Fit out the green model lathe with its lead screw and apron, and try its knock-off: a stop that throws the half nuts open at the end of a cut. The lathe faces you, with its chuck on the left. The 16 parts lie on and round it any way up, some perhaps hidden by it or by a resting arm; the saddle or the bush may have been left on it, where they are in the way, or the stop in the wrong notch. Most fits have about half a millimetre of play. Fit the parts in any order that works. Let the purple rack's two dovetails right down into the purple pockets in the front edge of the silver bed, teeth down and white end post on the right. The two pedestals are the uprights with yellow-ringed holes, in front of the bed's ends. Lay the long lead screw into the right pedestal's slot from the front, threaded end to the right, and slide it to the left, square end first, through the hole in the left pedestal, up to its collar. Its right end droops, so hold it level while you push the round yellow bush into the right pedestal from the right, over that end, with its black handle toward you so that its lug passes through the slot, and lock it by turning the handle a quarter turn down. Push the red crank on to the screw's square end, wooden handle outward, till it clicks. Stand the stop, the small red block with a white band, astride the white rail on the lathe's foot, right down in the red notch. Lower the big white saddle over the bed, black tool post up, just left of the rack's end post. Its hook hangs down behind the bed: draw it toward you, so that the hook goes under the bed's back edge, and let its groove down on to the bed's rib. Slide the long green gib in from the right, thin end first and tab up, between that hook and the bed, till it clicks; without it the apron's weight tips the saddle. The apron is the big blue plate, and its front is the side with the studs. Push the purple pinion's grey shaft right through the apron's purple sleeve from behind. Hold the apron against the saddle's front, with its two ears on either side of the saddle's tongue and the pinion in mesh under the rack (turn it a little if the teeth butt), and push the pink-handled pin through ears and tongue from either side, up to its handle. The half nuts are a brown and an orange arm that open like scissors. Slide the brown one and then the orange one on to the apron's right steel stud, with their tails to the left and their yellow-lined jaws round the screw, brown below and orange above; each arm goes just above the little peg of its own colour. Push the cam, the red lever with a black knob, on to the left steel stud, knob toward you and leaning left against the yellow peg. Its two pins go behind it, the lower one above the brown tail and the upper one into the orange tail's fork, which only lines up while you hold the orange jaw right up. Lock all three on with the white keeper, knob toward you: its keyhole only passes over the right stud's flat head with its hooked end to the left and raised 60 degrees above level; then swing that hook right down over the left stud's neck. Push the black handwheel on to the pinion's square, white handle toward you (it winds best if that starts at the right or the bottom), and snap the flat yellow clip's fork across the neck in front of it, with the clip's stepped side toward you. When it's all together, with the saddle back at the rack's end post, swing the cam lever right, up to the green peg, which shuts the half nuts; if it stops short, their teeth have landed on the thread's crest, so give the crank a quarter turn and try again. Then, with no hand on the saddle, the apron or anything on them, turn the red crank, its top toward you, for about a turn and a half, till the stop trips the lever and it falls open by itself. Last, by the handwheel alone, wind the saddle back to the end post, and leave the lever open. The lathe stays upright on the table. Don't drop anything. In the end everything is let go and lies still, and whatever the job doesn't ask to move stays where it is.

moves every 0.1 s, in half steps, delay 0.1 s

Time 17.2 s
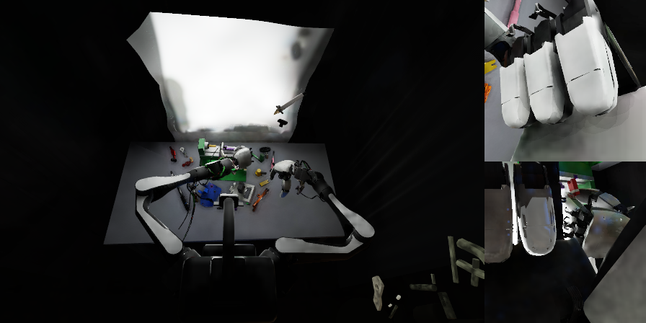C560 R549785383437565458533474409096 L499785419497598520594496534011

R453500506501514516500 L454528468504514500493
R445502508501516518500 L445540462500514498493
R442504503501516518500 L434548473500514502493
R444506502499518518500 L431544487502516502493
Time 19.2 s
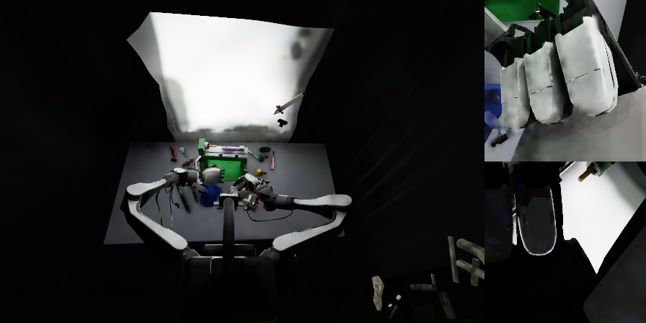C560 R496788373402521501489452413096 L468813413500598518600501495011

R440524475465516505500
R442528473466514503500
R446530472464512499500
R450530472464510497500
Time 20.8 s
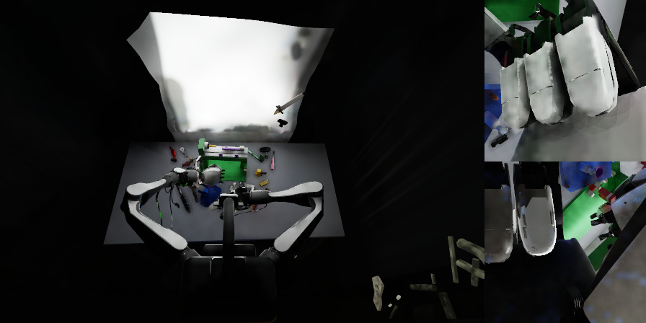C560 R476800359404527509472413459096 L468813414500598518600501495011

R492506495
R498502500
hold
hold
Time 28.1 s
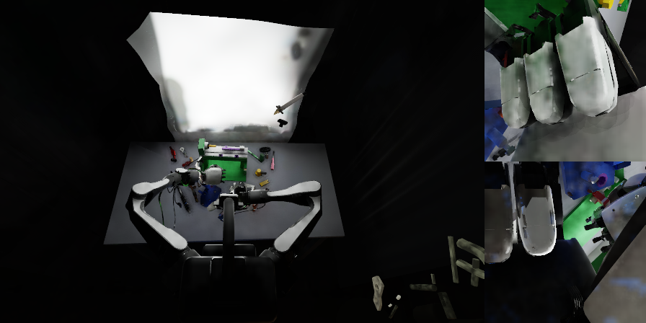C560 R475801359404527509472412461096 L469819415500599514600500498010

L492496503
L494496502
L496498498
L496498496
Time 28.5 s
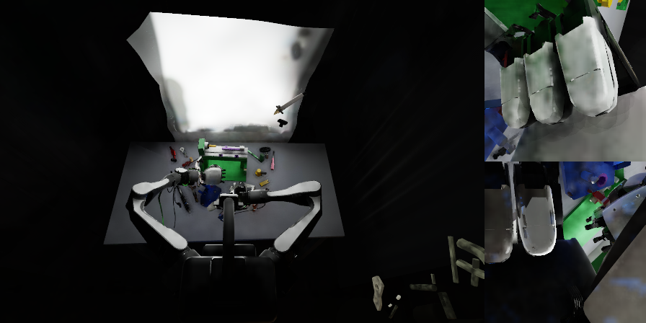C560 R475801359404527509472412461096 L469819415501599514600500497010

L496498494
L502496494
L508496495
L506496500
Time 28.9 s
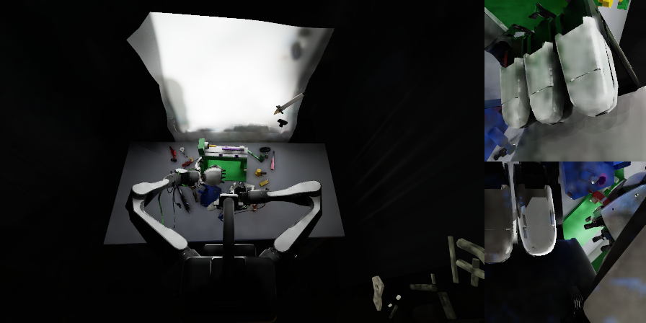C560 R475801359404527509472412461096 L469819415500599515600501498010

L506496502
L504496506
L501496508
L495498508
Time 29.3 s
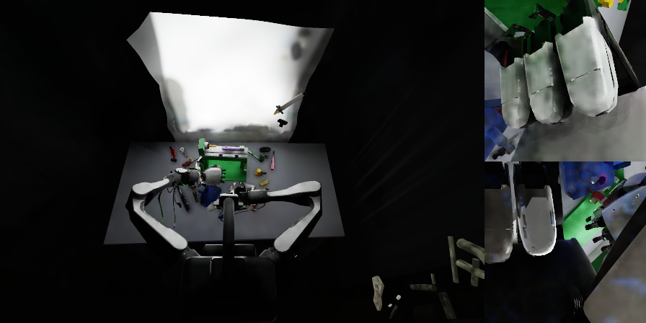C560 R475801359404527509472412461096 L469819415500599513600500498010

L491498509
L496498504
L496498500
L498498498
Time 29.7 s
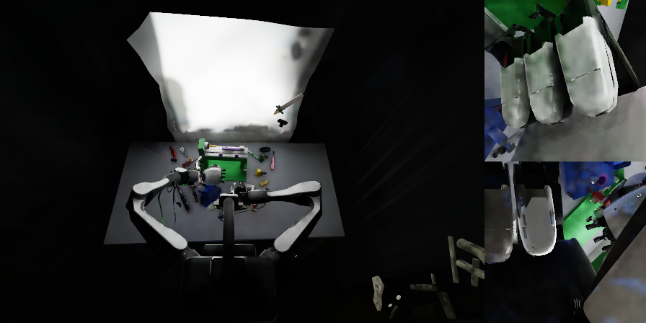C560 R475801359404527509472412461096 L469819415501599513600499497010

L498498498
L498504500
L502508500
L500508500
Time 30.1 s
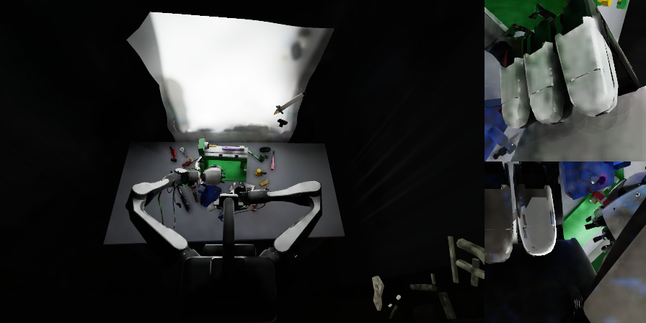C560 R475801359404527509472412461096 L469819415501599514600499497010

L500506500
L502506500
L502506500
L502506500
L502506498
L502506498
L502506500
L502506500
L502506500
L502506500
L502506500
L502506498
L502506498498500500519
L502506500498500500519
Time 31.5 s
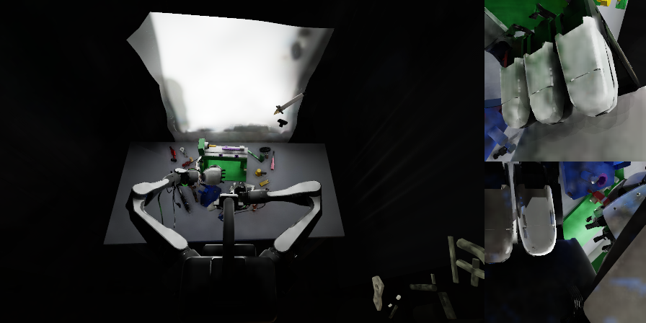C560 R475801359404527509472412461096 L469819415502599514600498497010

L502506500498500500513
L504496506500498498508
L502494506500498498506
L500494504500498498505
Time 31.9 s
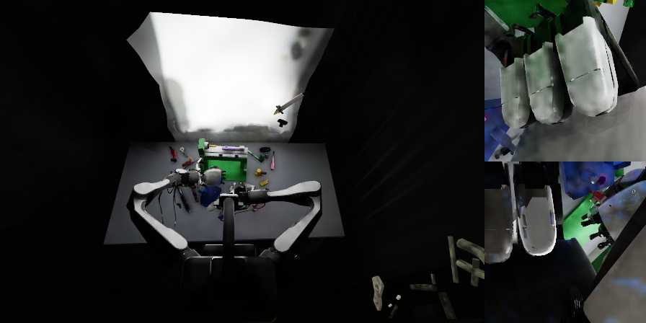C560 R475801359404527509472412461096 L469821414501599512600499497017

L500496504502498500505
L500496504502498500505
L498496506502500500505
L498496506500500500505
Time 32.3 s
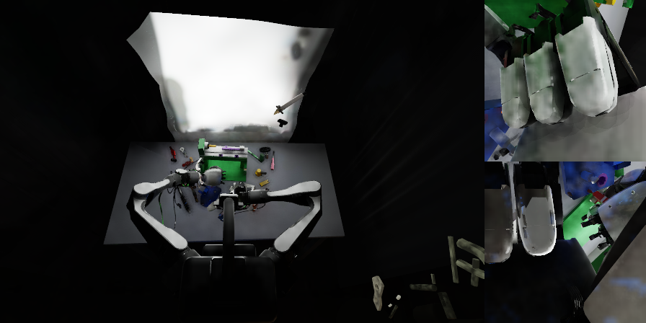C560 R475801359404527509472412461096 L469821414501599512600499497018

L500496502
hold
hold
L500498502
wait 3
L498482500
L498466500
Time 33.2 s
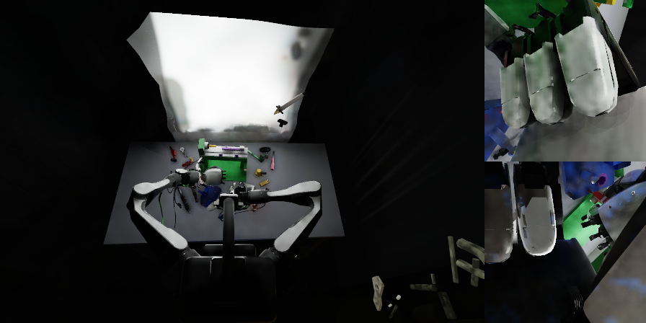C560 R475801359404527509472412461096 L469821414500599512600500497018

L496438500
L498416498502498498500
L483396487494492496500
L466388475487488493500
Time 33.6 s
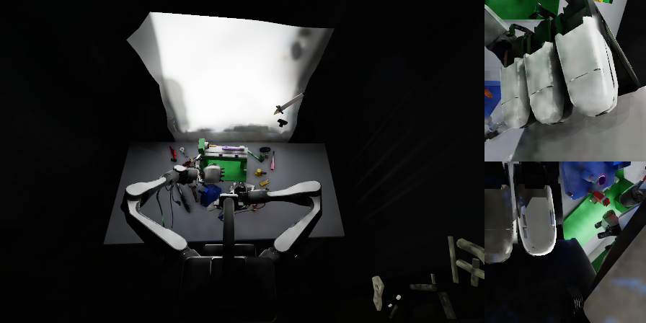C560 R475801359404527509472412461096 L467808412499600507600501500019

L448386468483484493508
L439390463481482492508
L441414463483482491512
L443436465485484491511
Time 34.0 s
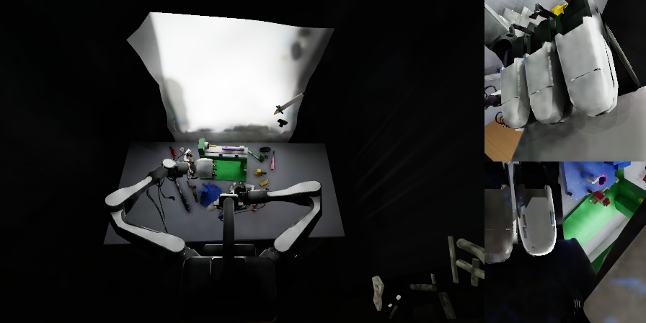C560 R475801359404527509472412461096 L456789406504600493599497513023

L449458466482486495509
L447482466480486494511
L443500465479482492510
L446510468480484494508
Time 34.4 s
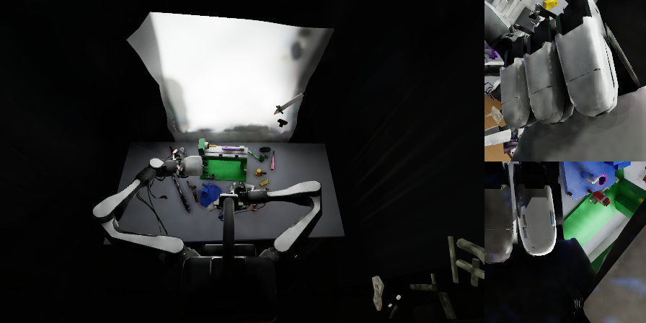C560 R475801359404527509472412461096 L446786399510597479597495525031

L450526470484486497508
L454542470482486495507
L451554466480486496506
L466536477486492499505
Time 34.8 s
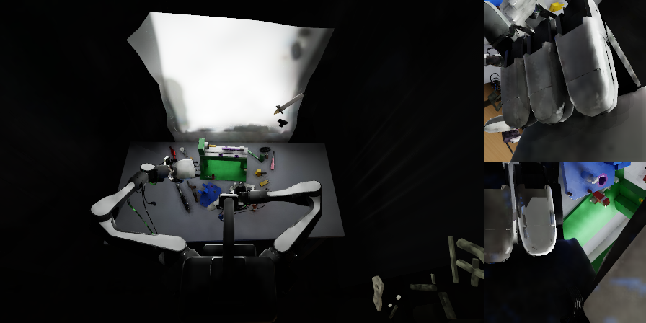C560 R475801359404527509472412461096 L437793393516594470594495535034

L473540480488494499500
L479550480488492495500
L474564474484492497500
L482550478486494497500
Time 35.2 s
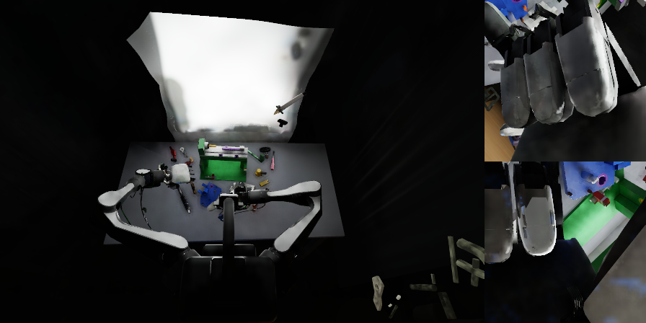C560 R475801359404527509472412461096 L431802390519591464591497541034

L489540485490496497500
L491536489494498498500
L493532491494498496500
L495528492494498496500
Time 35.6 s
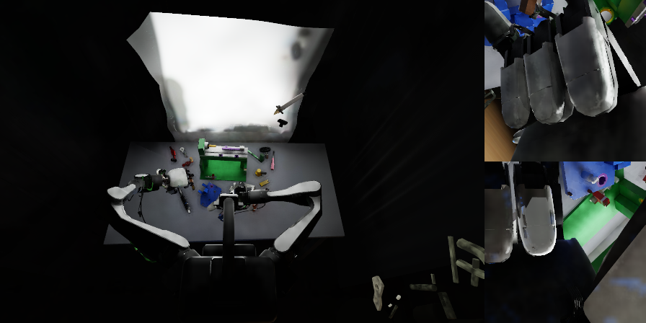C560 R475801359404527509472412461096 L428809387521589459590499543034

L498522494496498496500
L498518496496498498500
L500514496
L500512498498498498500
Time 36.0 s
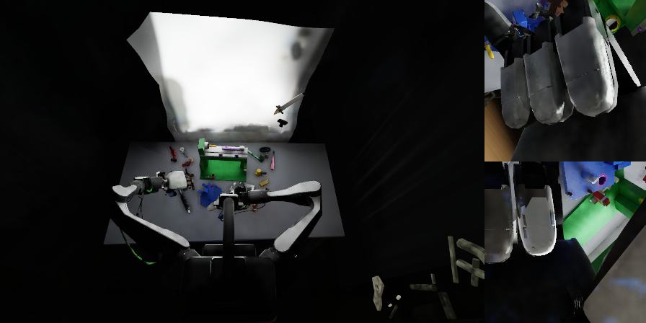C560 R475801359404527509472412461096 L427813386522588457589500545034

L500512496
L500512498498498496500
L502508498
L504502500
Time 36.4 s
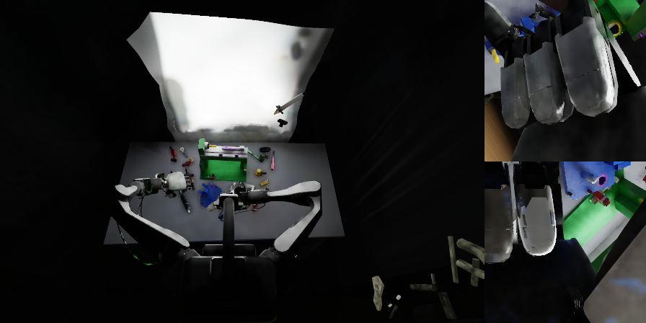C560 R475801359404527509472412461096 L426816386523587456589500546034

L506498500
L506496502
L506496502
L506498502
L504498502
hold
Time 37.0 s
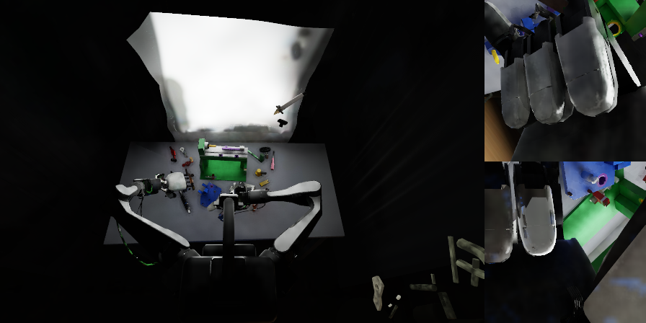C560 R475801359404527509472412461096 L426816386524587456589499546034

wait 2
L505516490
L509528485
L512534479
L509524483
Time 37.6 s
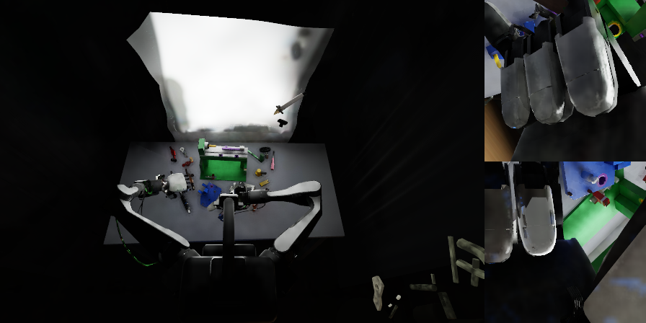C560 R475801359404527509472412461096 L427819385524587458589498546034

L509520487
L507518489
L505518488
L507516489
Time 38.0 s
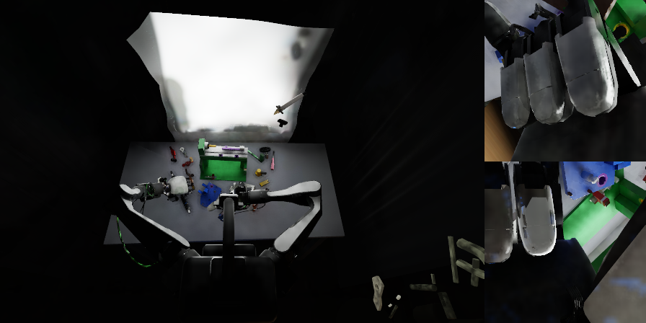C560 R475801359404527509472412461096 L428822383524587457589498546034

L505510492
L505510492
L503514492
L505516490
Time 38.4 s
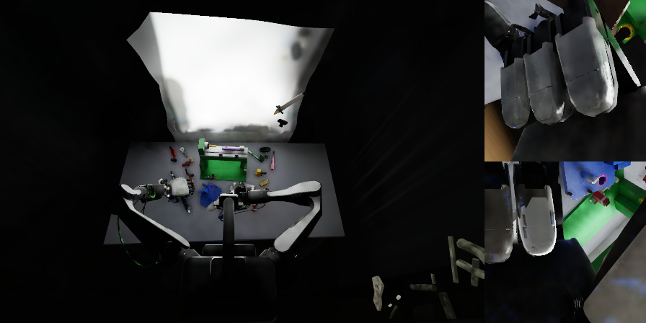C560 R475801359404527509472412461096 L429824382524587458589498546034

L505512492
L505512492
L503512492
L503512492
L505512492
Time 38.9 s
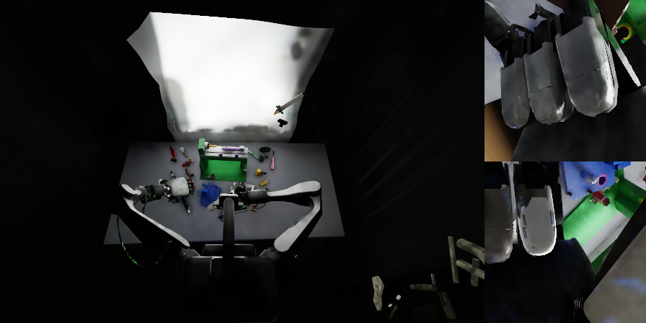C560 R475801359404527509472412461096 L429824382525587458588497547035

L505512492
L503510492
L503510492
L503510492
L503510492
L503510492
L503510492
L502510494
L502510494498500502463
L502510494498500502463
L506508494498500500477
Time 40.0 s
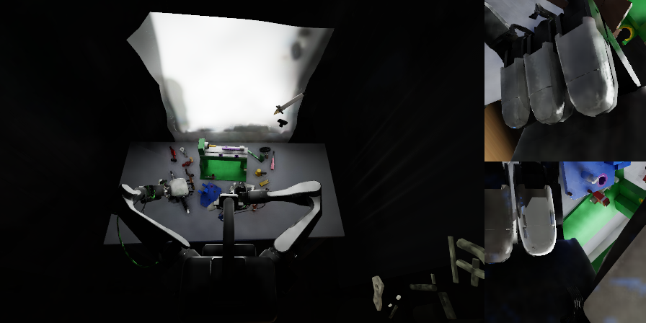C560 R475801359404527509472412461096 L428824382524587457588499547020

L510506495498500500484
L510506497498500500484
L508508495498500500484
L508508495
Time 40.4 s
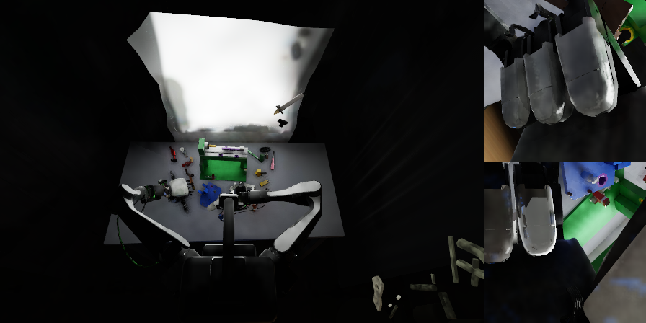C560 R475801359404527509472412461096 L428824382524587457588499547020

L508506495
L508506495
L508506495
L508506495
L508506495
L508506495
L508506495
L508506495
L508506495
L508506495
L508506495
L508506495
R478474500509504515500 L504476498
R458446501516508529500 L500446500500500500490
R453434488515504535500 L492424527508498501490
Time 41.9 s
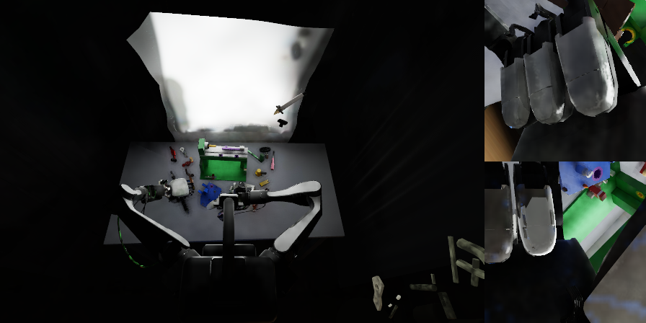C560 R472797361403518515477413457096 L429823379522586455589501546020

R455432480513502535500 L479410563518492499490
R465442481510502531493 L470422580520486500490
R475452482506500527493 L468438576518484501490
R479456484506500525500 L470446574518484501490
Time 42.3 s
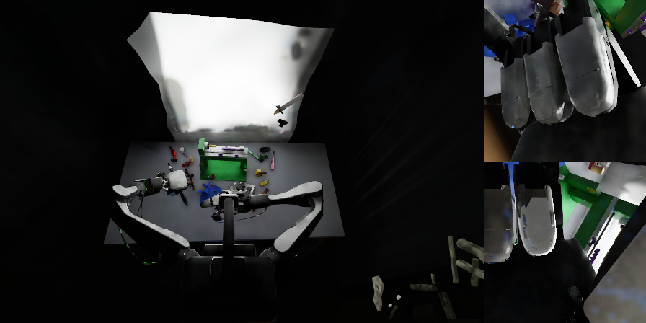C560 R464784359402494519496413451093 L427811391525590465586496551020

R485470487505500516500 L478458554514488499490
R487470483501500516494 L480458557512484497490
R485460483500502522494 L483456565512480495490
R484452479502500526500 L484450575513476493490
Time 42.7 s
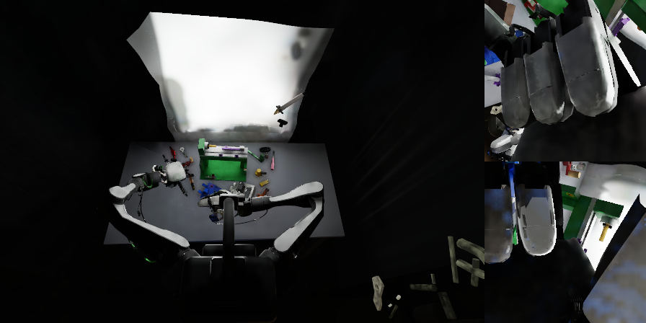C560 R461777358404480521507415448087 L425805401529592474580491559020

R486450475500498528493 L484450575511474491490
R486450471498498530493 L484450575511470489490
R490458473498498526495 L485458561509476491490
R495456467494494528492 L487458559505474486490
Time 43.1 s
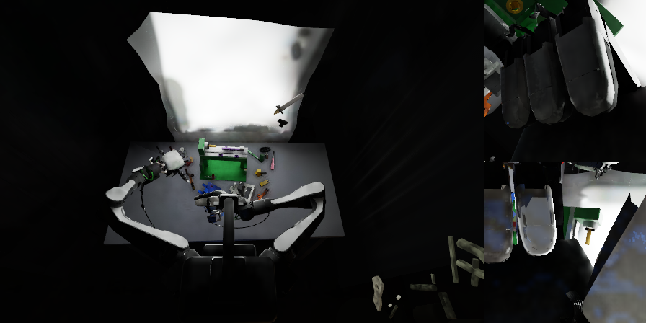C560 R458767354411461521524418448081 L424798414539591484568484572020

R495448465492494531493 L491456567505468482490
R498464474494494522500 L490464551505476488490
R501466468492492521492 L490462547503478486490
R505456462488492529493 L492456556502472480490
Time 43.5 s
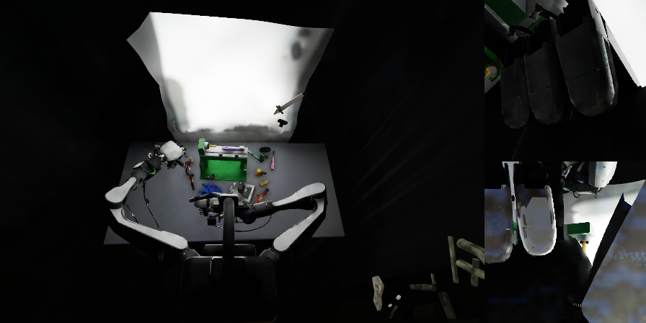C560 R457758350419445522541422453073 L424793423549587492553478582020

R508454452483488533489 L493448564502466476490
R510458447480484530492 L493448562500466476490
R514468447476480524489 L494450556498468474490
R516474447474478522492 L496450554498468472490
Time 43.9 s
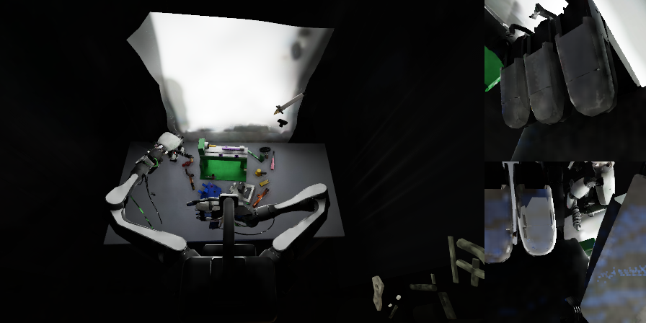C560 R459748341432431524562428469061 L425785435563578502530473592020

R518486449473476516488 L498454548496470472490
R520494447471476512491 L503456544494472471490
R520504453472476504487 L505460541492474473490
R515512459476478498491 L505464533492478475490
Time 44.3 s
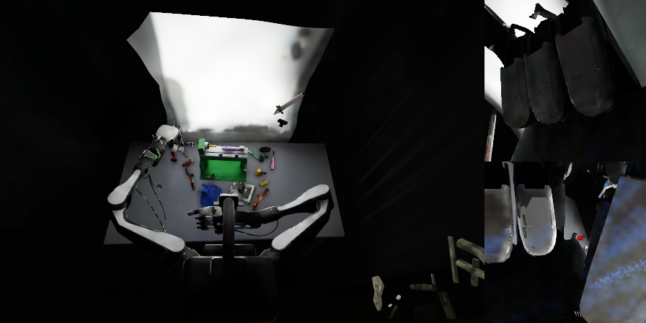C560 R462746332435430528572431494047 L427779443575565511507476597020

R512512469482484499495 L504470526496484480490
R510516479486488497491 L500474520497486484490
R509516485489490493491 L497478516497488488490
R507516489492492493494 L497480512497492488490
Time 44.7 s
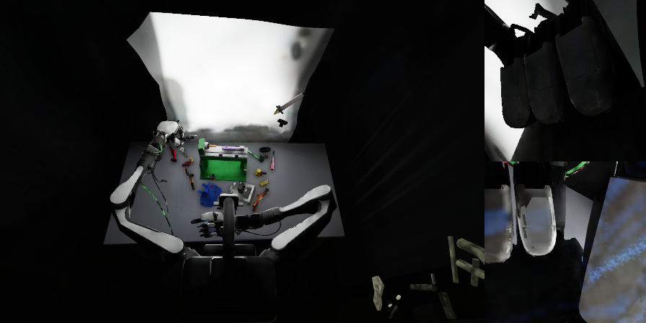C560 R464748327431434529571430509036 L430776446581557515496481598020

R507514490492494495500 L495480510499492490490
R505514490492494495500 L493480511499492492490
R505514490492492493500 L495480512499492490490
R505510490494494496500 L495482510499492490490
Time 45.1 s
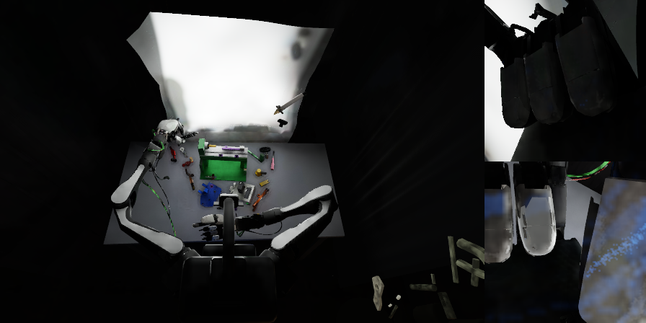C560 R465750325427438530568428516035 L432774448583553516491485598020

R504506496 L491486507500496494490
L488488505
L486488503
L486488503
